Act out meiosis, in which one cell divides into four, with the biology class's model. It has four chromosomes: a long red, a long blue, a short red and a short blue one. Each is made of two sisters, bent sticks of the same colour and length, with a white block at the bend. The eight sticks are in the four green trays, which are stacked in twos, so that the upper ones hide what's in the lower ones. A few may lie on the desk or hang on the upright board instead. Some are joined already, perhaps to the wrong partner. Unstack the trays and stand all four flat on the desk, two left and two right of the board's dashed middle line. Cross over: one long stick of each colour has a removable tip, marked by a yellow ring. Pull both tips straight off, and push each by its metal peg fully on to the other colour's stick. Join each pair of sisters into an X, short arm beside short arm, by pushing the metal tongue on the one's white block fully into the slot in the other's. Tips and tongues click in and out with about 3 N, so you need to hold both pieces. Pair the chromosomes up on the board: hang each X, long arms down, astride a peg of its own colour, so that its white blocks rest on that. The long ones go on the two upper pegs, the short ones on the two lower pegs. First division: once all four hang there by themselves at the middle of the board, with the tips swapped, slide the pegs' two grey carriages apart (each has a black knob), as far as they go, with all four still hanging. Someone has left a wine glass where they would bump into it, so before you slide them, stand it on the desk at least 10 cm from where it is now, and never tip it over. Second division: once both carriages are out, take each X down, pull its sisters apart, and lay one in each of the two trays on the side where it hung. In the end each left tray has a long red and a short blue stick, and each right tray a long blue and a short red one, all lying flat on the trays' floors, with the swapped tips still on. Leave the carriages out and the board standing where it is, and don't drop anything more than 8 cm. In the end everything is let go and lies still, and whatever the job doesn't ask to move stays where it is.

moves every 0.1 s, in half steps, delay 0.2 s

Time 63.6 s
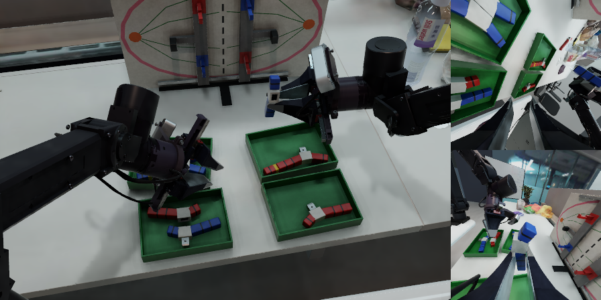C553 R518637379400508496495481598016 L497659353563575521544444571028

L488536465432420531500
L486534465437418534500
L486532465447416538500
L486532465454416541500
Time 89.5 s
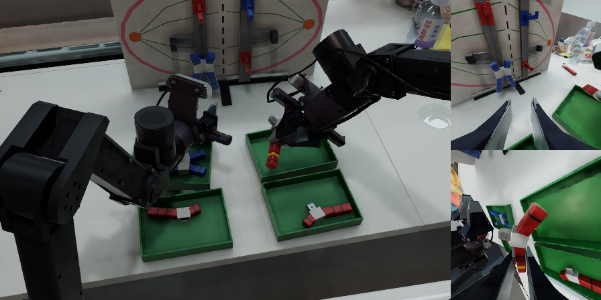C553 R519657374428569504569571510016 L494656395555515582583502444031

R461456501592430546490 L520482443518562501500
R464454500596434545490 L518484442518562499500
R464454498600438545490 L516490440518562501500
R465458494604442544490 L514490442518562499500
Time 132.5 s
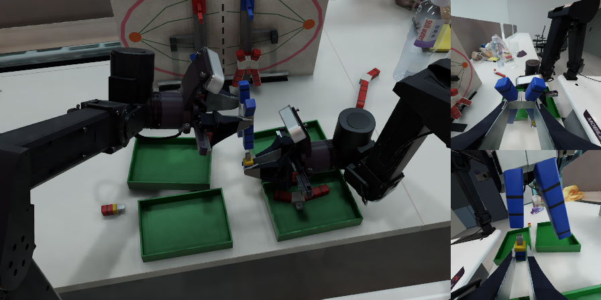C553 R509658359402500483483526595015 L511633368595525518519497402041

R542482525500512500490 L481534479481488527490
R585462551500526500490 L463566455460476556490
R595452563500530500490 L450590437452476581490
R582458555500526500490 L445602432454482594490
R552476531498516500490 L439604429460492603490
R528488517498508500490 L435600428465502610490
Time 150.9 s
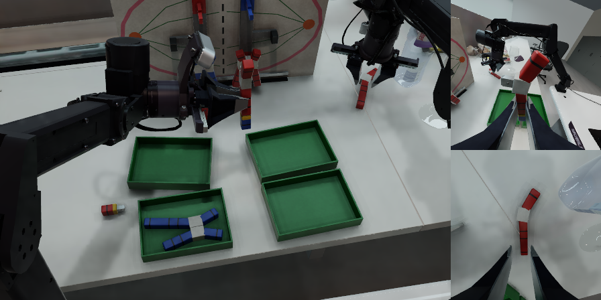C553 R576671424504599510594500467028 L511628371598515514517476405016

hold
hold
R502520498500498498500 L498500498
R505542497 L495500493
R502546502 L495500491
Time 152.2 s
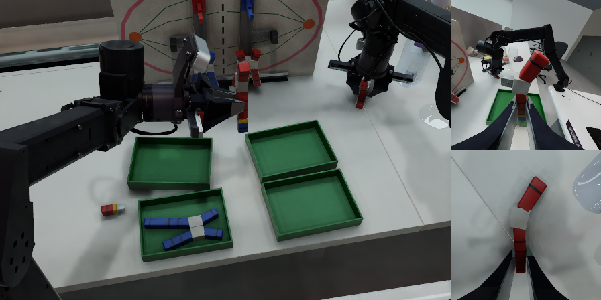C553 R576681423505599510595499468015 L509627368598514514517477404016

R496438497 L494506489
R484428473 L496506489
R468430448 L496506489
R448434438509496510490 L496508489
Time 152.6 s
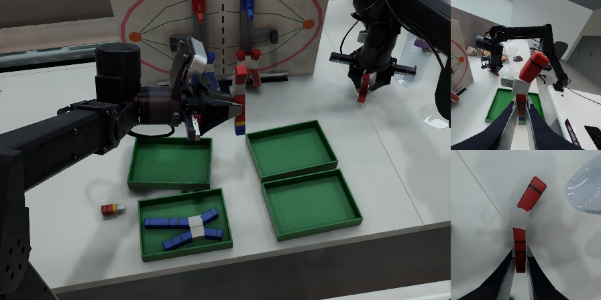C553 R576673422505599510595498468015 L508627367598514514517477404016

R437442439517492521490 L494508489
R421446454537478543490 L494508489
R408448466551468559490 L495506491498502500490
R397444476564454568490 L496506489
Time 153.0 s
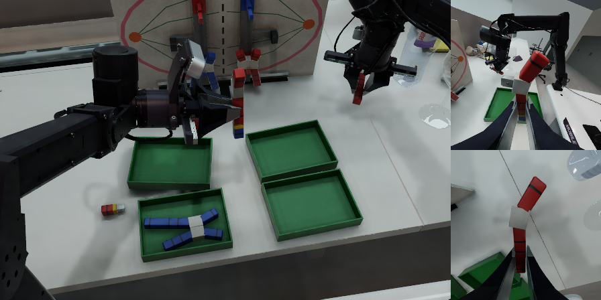C553 R565663408493598518596511475015 L507627365598514514517477404016

R392440481569446569490 L496506489
R388436479574440565490 L496506489
R391432475578436564490 L494508489
R391428471583432559490 L494508489
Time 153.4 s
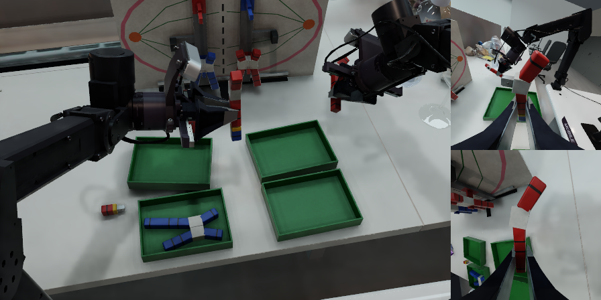C553 R548656401448575542585551514015 L506627364598514513516477404016

R392422465586430555490 L496508489
R393418459591428550490 L496506489
R398424454594426546490 L496506489
R403430449596428543490 L496508489
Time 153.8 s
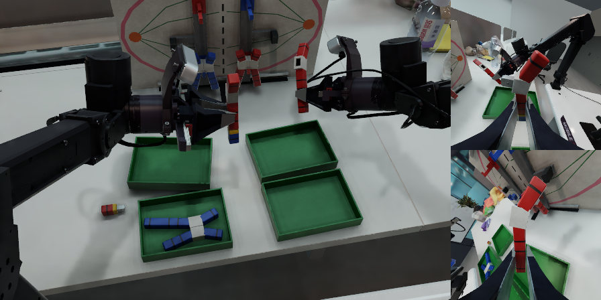C553 R529647394412530537548554569015 L505627362598514514516477404016

R406430443599428539490 L496508489
R416434445596436533490 L509508493
R428442445589442527490 L525506496
R454464462562462519490 L540508505
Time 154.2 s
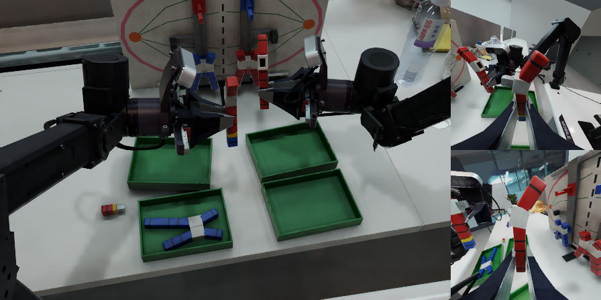C553 R511637386400495501501510599015 L505627361598514513516477404016

R476480476537478510490 L546510516
R492492488517490505490 L529510523
R499496496508496503490 L510506524
R501498496 L499506520
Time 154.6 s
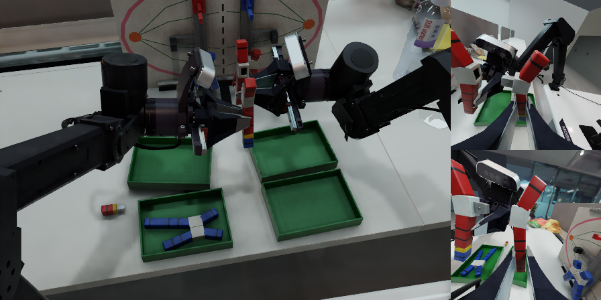C553 R504632381402489481483482597015 L513627361598514511514476404016

L497508518
L498508512
L499508506
L499508504
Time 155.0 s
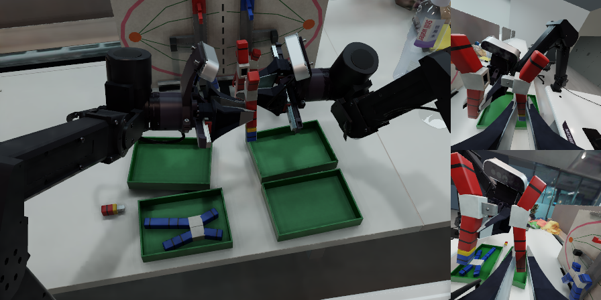C553 R504632381403489481483481597015 L512627364598513513516477404016

L501508504
L501508504
L499508504
L500508502
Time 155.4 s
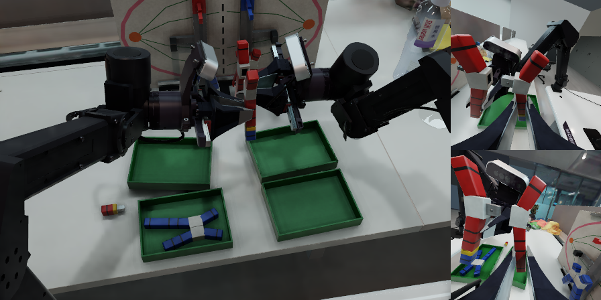C553 R504632380403489480483480597015 L512627364598514513516476404016

L500504502
hold
hold
hold
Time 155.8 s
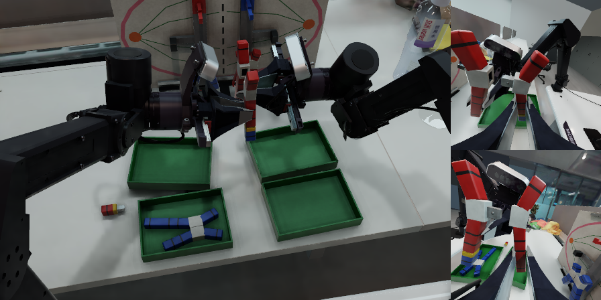C553 R504632380403489480483480597015 L512628364598514513516476404016

hold
L499498506
L500496512
L498494512
L498496512
L498498514
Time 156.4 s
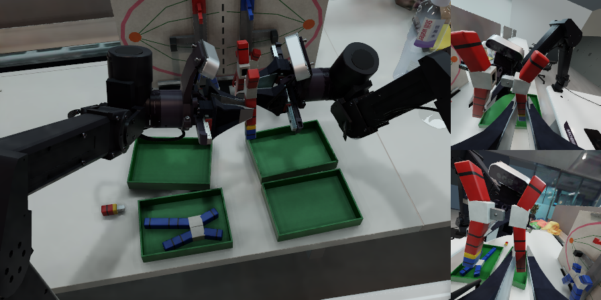C553 R504632380403489480483480597015 L512627366598515513517476404016

L496498511502502498490
L496496510
L498496514
L497496518
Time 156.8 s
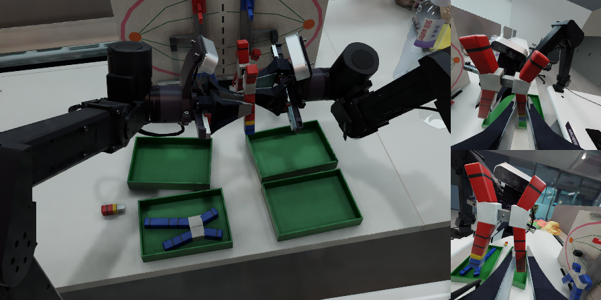C553 R504632381402488481484481597015 L512627368598514512515476404016

R499502494 L495498519
R497502491 L494498521
R497502491 L494500523500494500490
R498502489502494498490 L494500525502492502490
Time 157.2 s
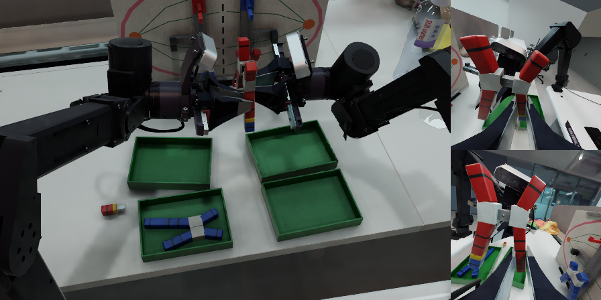C553 R504632382402488483485482597015 L512627369599513509512476404016

R498502487504494499490 L494500525502490502490
R498502487504494499490 L494500525502490502490
R498502487504494499490 L494500523502488502490
R498502486504494499490 L494500523504488503490
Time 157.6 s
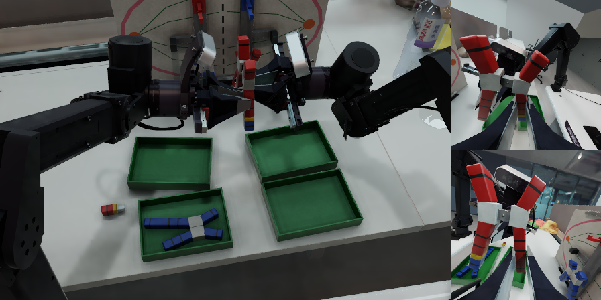C553 R505632382402488483486482597015 L512627369599512508510475404016

R498502486504494499490 L494498523504488503490
R498502486504494499490 L494500523503488505490
R498500486504494501490 L494500523503488505490
R498500486504494501490 L494500521504488503490
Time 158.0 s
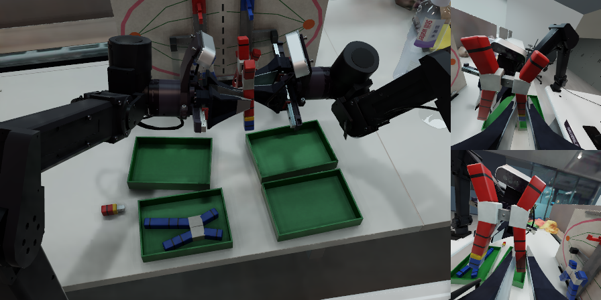C553 R505632382402488483486482597015 L512627370599512508510475404016

R498500486504494501490 L494500521504488503490
R498502486504494499490 L494500521501488504490
R498504486504492499490 L494502521501488504490
R498504486504492499490 L495502519501488504490
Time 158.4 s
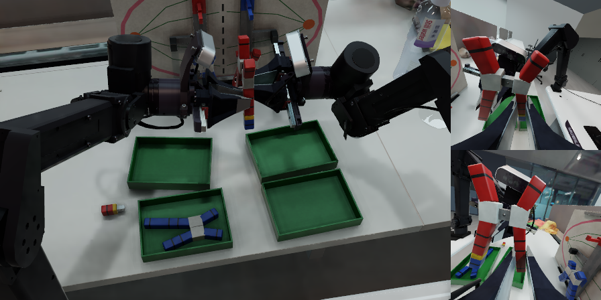C553 R505632383402488484486482597015 L512627370599512508511475404016

R498502486504492499490 L495500519503490505490
R499502484504492499490 L495502519501490504490
R499502484504492499490 L499502504502490502490
R499502484504492499490 L502502488502490502490
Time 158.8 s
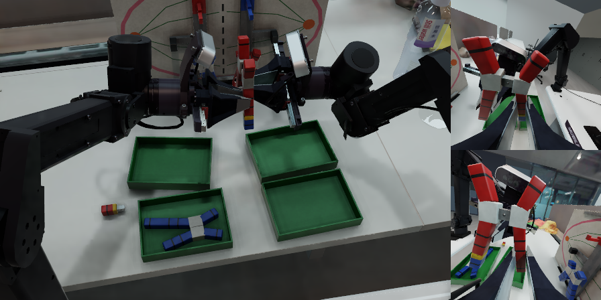C553 R505632382402488483485482597015 L511627370599512509511476404016

R498500489 L504500474500494502490
R501496508 L509496459
R502496514496508501490 L512496453
R501496520493512503490 L515494446499508496490
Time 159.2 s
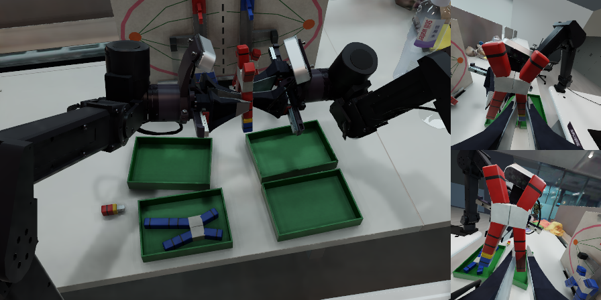C553 R504633378404490475477478595016 L511628368598515516519476405016

R502496523493512503490 L513494458499510496490
R502496514498506502490 L506494479498508498490
R501500504 L501494494500506498490
L498496502500506498490
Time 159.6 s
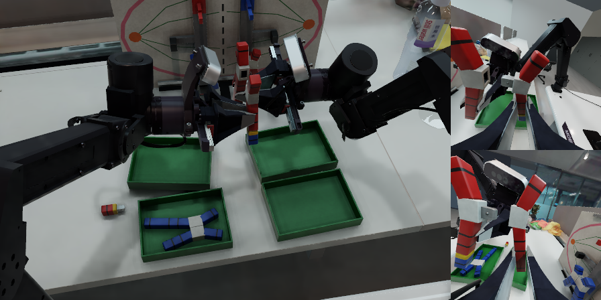C553 R504632380403488479482480596016 L513628363598514514517476405016

L499496504500506498490
L500498502498506498490
L501496494498508498490
L502496490500508498490
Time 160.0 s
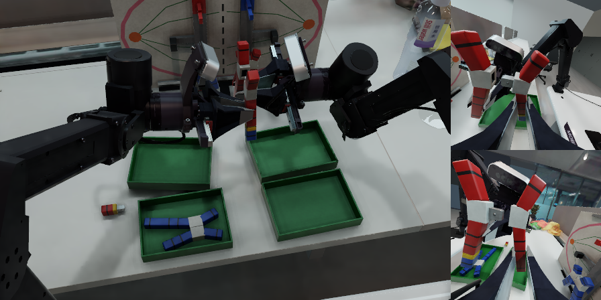C553 R504632380403488479482480596016 L512628365598514515518476405016

L502496486500508498490
L502498488498508498490
L502496488498506498490
L502496488498506498490
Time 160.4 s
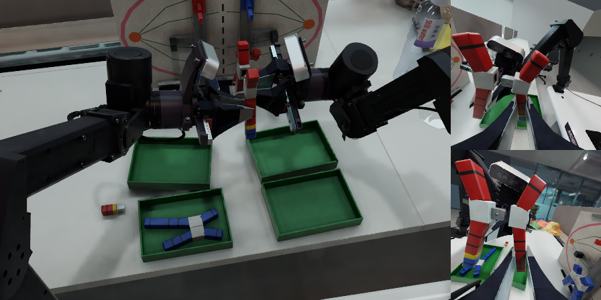C553 R504632380403488479482480596016 L512628365598514515518476405016

L502498490
L501498492
L501498494
hold
